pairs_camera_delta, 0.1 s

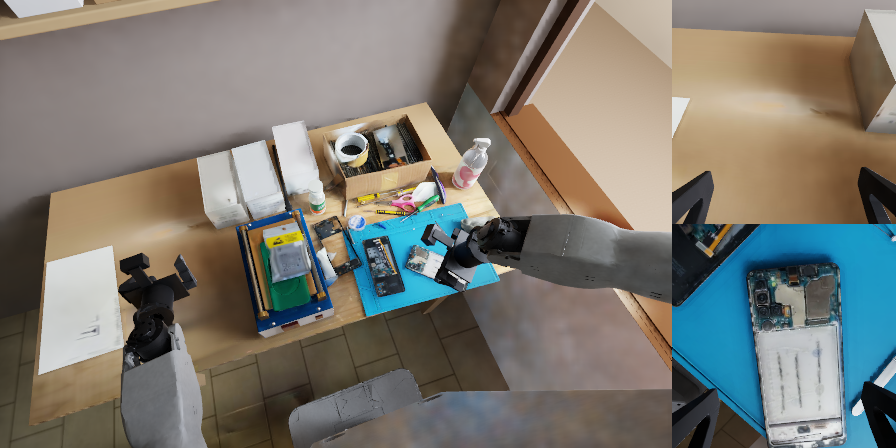R 267 99 811, -21 33 92, 48 -78 39, 89. L -397 98 753, -34 -54 77, 92 -35 16, 89. Base. Head -18 62. Camera 833, -1 -45 -89

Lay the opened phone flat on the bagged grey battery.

R: position x=+1 y=-9 z=+8 rotation rx=+1.0 ry=-0.3 rz=-0.6 | L: position x=+0 y=+0 z=+0 rotation rx=-0.1 ry=+0.0 rz=+0.0 | base forward=+0 left=+0 turn_left=+0.0
